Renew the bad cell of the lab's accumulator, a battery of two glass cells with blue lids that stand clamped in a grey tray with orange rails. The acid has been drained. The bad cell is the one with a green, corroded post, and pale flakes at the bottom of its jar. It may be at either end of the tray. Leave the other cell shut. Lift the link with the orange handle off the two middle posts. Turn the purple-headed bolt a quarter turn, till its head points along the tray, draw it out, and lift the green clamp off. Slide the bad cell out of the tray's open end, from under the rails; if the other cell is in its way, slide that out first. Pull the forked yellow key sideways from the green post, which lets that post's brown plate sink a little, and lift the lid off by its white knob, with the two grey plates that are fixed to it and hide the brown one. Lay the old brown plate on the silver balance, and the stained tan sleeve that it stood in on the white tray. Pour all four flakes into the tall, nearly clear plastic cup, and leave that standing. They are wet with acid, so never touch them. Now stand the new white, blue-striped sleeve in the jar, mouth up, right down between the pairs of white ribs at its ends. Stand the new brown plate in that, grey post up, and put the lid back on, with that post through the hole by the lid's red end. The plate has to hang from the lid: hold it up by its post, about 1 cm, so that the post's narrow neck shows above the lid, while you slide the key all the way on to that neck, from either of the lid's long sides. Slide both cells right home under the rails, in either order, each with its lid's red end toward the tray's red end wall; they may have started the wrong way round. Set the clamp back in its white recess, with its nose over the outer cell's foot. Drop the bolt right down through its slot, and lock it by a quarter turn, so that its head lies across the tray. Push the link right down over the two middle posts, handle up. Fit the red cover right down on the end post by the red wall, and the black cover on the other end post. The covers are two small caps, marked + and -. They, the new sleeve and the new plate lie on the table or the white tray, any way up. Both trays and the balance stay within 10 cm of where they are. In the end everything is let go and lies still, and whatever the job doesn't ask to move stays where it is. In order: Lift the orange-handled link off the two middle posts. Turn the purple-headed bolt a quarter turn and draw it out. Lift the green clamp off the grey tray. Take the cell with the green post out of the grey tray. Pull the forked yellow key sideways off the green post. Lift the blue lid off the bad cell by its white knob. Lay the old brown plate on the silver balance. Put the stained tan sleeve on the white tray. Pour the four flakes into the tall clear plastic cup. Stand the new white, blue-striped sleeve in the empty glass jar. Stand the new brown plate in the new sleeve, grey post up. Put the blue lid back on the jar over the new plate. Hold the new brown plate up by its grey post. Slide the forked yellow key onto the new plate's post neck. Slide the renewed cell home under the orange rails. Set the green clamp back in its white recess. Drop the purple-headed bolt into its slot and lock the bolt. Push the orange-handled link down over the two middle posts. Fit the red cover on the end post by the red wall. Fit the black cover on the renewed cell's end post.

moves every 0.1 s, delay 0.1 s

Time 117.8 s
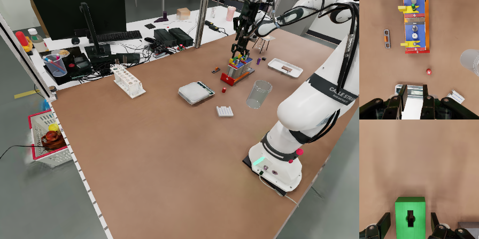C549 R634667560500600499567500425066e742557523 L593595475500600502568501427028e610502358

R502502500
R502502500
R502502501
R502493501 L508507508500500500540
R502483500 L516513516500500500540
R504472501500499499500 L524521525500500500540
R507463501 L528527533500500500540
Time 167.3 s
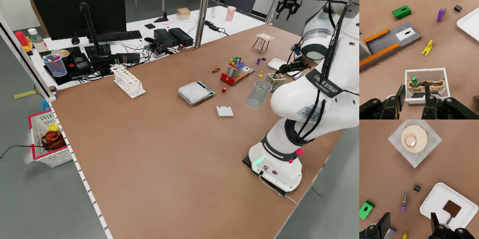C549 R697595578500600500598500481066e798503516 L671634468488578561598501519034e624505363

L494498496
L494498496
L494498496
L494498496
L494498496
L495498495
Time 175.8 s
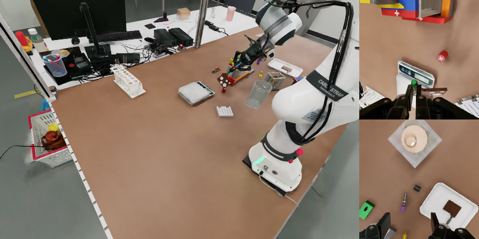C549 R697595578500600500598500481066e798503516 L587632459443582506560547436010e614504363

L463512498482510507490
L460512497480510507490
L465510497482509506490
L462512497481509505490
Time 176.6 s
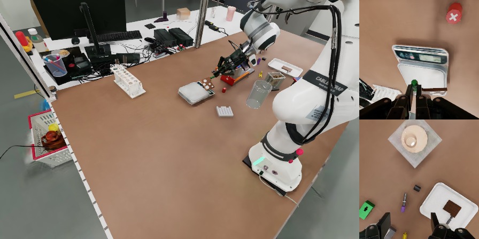C549 R697595578500600500598500481066e798503516 L565639455433574491545530416010e610509375

L465511497481508504490
L462513497480508504490
L461514497479508504490
L467512498482507503490
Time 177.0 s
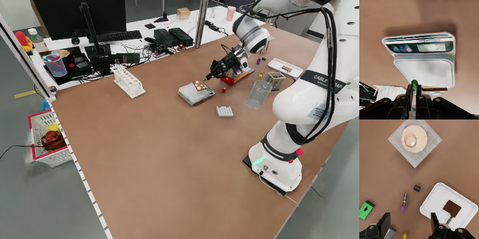C549 R697595578500600500598500481066e798503516 L554643454429568484537517409010e608513382

L473517498484506502490
L478518499486505502490
L482518499487505502490
L487517500490504501490
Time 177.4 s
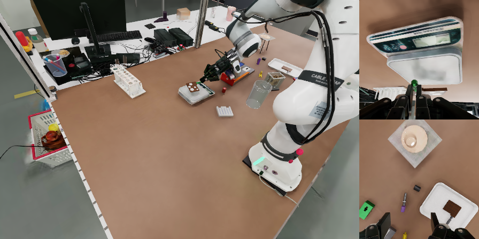C549 R697595578500600500598500481066e798503516 L547649453426564479534508406010e606518388

L492516501492503501490
L494513501494502500490
L495510501495502500490
L496508501496502500490
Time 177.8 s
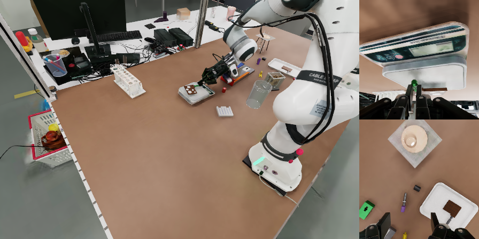C549 R697595578500600500598500481066e798503516 L546654453426563478533505406010e605521392

L496507501496502500490
L497508501497501500490
L497508501497501500490
L497506501
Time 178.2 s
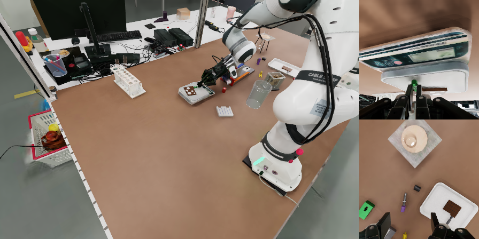C549 R697595578500600500598500481066e798503516 L545656453426563477532504405010e605522393

L497505501
L497504501
L497504501
L497504501
L497504501
L497504501
L497504501
L498503501498501500520
L498503501498501500520
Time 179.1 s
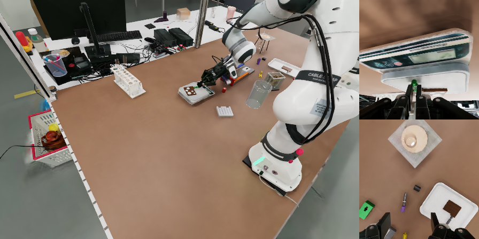C549 R697595578500600500598500481066e797503516 L545656453426563477532503405010e605523394

R497505487498499499475 L499502501498501500520
R494510474495497499475 L500501500498501500511
R491515461493496499478 L500499500
R490519454492495498487
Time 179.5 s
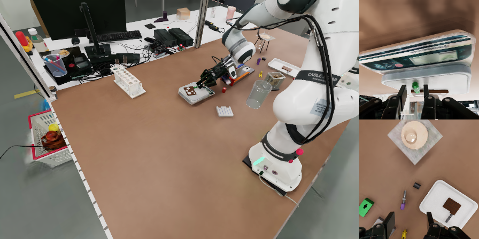C549 R696596573501600496598499482044e797503516 L545657454425562477532503405029e605523394

R492521453492495498500
R493521453491494498500 L502493500
R494521453491494499500 L503487500
R494521453491495499500 L505481500
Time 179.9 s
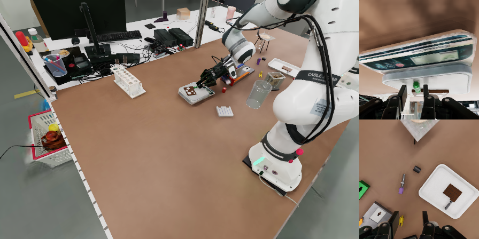C549 R692601559503599488599496488041e795504515 L545656454425562477532504405029e605523394

R497516465493496499500 L506482499
R497516465493496499500 L508475498498500499500
R496517462493496499500 L510469498499500498500
R495519457492495499500 L512464497499499497500
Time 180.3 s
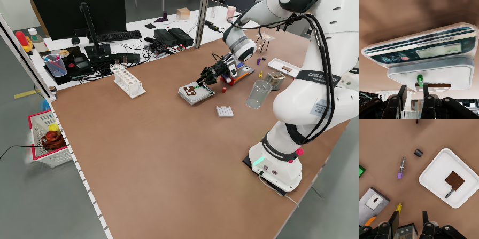C549 R689605548504598481600495492041e792504514 L545652456424562478531505405029e605521392

R497516465494496499500 L511469494499499497500
R496517464493496499500 L510467492501497495500
R496517462493496499500 L509466490503496493500
R495519457492496499500 L508463488504495492500
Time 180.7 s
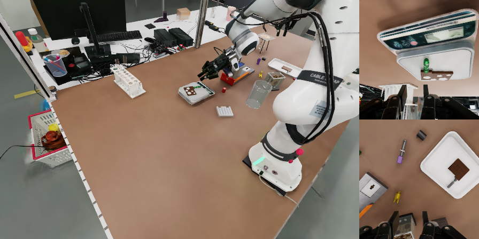C549 R687609537505596474600494497041e790505514 L546643458426564479533508406029e606518388

R497516466493497499500 L507469487503496493500
R496517465493496500500 L506467487505495491500
R496518464493496500500 L505467487507494490500
R494519458492496500500 L505464489509493488500
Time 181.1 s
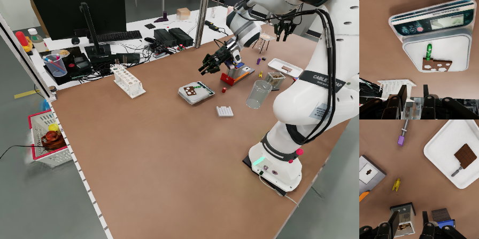C549 R685613526507594467600493502041e787506513 L546634458430568479539512409029e606513381

R496517467494497500500 L505471490507495489500
R495518466494497500500 L505470491508494489500
R493518464493497501500 L506470492509494488500
R491519459492496501500 L506468493510493487500
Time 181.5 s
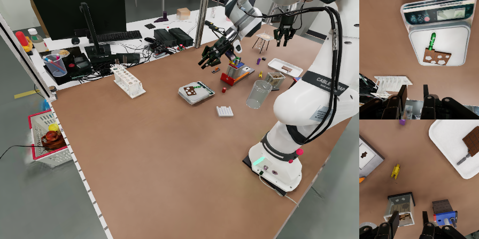C549 R683616515509591461600492506041e784507513 L544624458436575480547517414029e605509373

R492517468494497501500 L506474494508495489500
R490518468494497502500 L505471495509495489500
R488518466494498502500 L505470497509494488500
R486520461493497502500 L505466498510492487500
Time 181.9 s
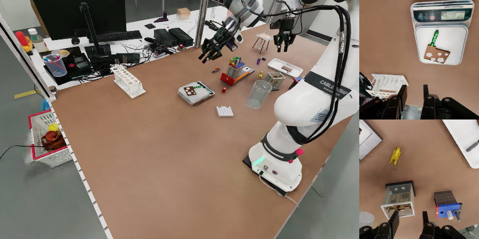C549 R682620505511588455599493510041e781509513 L544616458443580482554520418029e605506367

R488517469495498502500 L504472499508494490500
R487518468495498502500 L502470499508494490500
R486518465494498502500 L503470498508493489500
R485519460492497502500 L503467498508492488500
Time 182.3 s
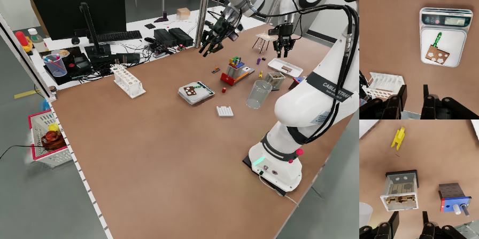C549 R679624493512585448599495515041e776511512 L543607458453587487563523426029e606504361

R487517469494498502500 L502472497506494490500
R487521472495499502500 L503474497505495491500
R487522476496499502500 L505478497504495491500
R488522477496499502500 L506481497503496492500
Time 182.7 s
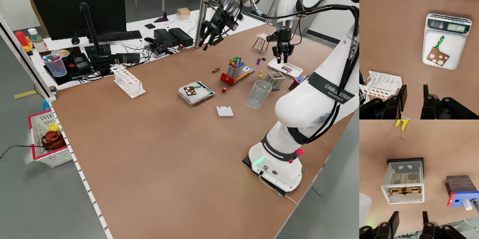C549 R677629483513581443598496518041e772514512 L542599459460591490570524433029e606503358

R489521479496499502500 L505482497502496492500
R490517485 L505486497501498494500
R492516490 L505491497501499495500
R492515493 L506495496500500495500
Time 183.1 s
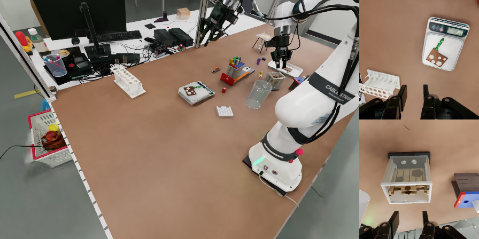C549 R675633478514579440598497520041e768517512 L541595459463592491574523436029e606502357

R493514494 L507497496500501496500
R494514494 L507497496500501496500
R494514494499501501500 L507497496500501496500
R494514494 L507497496500501496500
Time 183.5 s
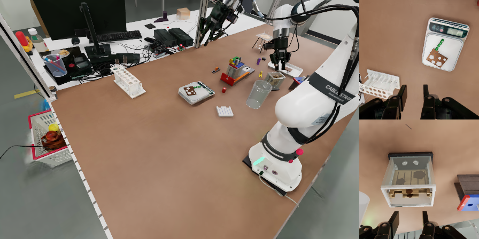C549 R675635477514579440598498520041e767518512 L542595459463592491574523437029e606502357

R494515495 L506497496500501496500
R494512496 L506497496500501496500
R494509497 L506497496500501496500
R495506497 L506497496500501496500
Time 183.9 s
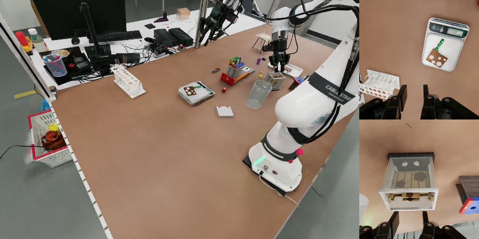C549 R675638476515578439598497520041e765519512 L542595459463592491574523437029e606502357

R495505498 L506497496500501496500
R495505498 L505497496499501497500
R496505498 L504497496
R496505498 L502498498
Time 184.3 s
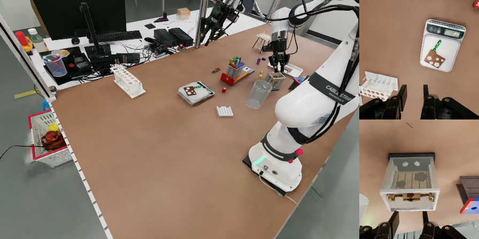C549 R675638476515578439598498521041e765519512 L543594458466593491574521436029e606502356

R496505498
R496505498
R496505498
R497505498
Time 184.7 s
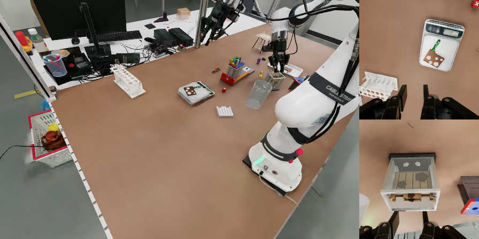C549 R674638476514578439598498520041e765519512 L543594458466594490574520436029e606502356

R499504499
R500502500
hold
hold
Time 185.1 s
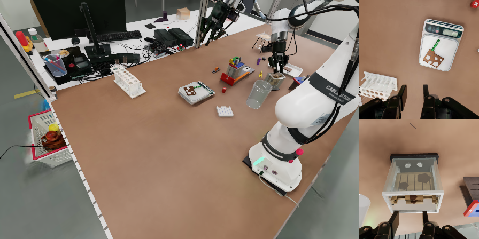C549 R673639475513579439598499520041e764520512 L543594458466594490574520436029e606502356

hold
R501499503
R502498504500499501500
R503496506
R504495508500498500500
R504495508
R504495507
R504495506
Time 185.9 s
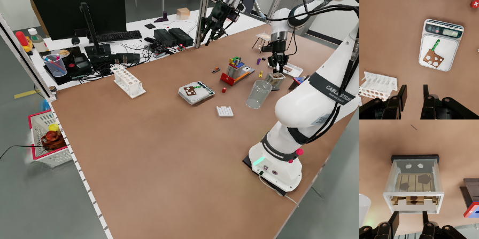C549 R673639476513579439598500520041e764520512 L543594458466594490574520436029e606502356

R504495505
R505496505
R505496504
R506496504
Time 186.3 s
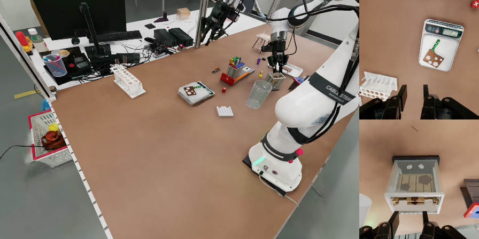C549 R673639476513578439598500520041e764520512 L543594458466594490574520436029e606502356

R506496504
R506496504
R506496504
R506496504
R505496504
R504497503
R503498502
R502499502
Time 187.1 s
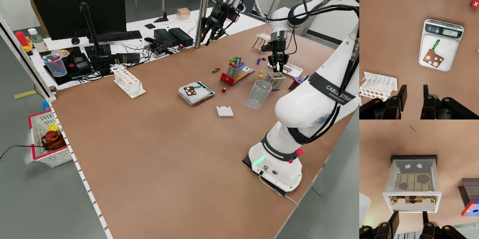C549 R674638477513578439598499521041e764520513 L543594458466594490574520436029e606502356

R502500502
R502500502
R502500502
R502500502
R502500501
hold
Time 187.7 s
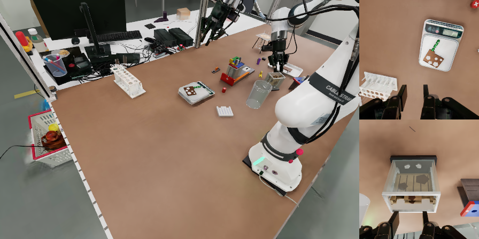C549 R674638477514578439598499521041e764520513 L543594458466594490574520436029e606502356

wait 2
R501504500
R501509500
R500514500
R500518500
R500520500
R499521500
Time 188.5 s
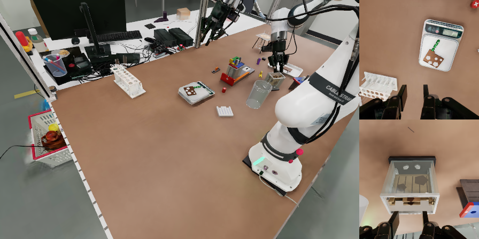C549 R675640477515578439598498522041e764520513 L543594458466594490574520436029e606502356

R498520501
R496520501
R495517501
R495516501
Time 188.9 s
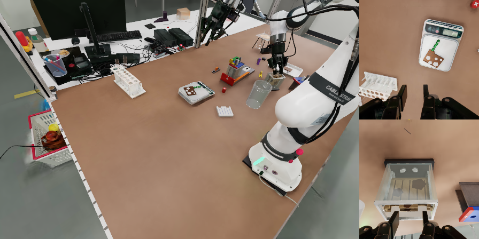C549 R676643477516578439597497522041e763521513 L543594458466594490574520436029e606502356

R494516501
R494514501
R494513500
R494511500
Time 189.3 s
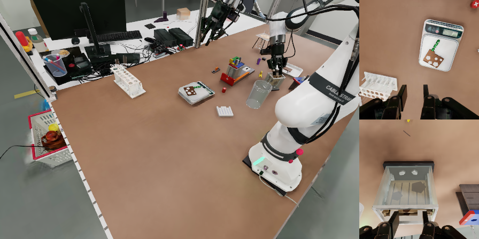C549 R676644477516578439597497522041e762522513 L543594458466594490574520436029e606502356

R494510500
R494510500
R494510500
R494510500
R495510499
R496510499
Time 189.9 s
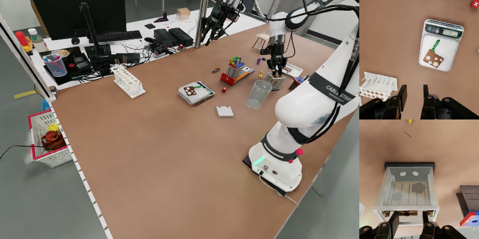C549 R675645478515578440597498523041e762522513 L543594458466594490574520436029e606502356

R496510499
R495511499
R495513499
R494514499
R493516499
R494516499
R494516499
R494516499
R494516499
R494516499
R494516498
R494516498
R494516498
R494512499
R494509499
R493505499
R493500499
R493499499
R494497499
R495498499
R496499498
R496502498
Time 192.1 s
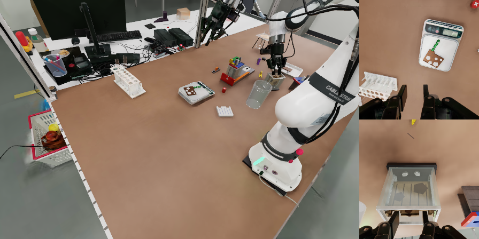C549 R674644478515578440597499522041e762522513 L543594458466594490574520436029e606502356

R496504498
R497506498
R497508498
R497508498
R498508498
R497506498
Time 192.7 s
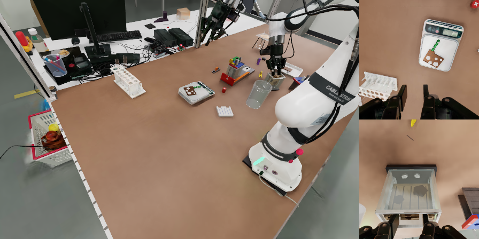C549 R674646478515578440598499522041e761522513 L543594458466594490574520436029e606502356

R497504498
R497502497
R497501497
R497501497
R497501497
R497501497
R497501497
R498501497
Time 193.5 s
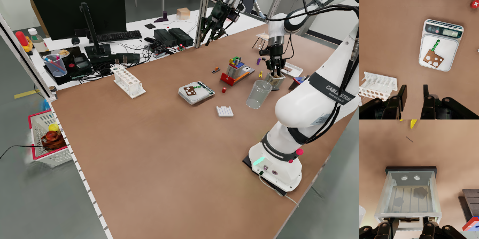C549 R674647478515579440598498522041e761523513 L543594458466594490574520436029e606502356

R498501497
R498501498
R498500498
R498500498
R498500498
R498500498
R499500499
R499499499
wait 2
R500499499499501500460
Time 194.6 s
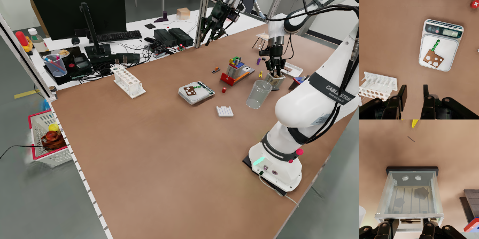C549 R674647478514579440598499522041e761523513 L543594458466594490574520436029e606502356

R501499499499501500460
R502494499499501500462
R504490499499500500468
R505480499499500500468
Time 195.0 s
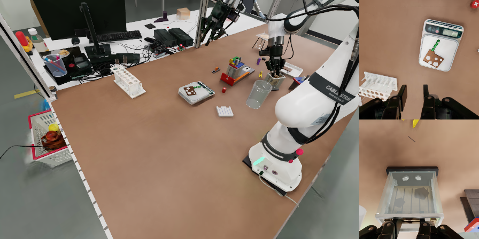C549 R674647478514579440598499522032e761523513 L543594458466594490574520436029e606502356

R506470499499500500468
R507458499
R509449499
R508444500
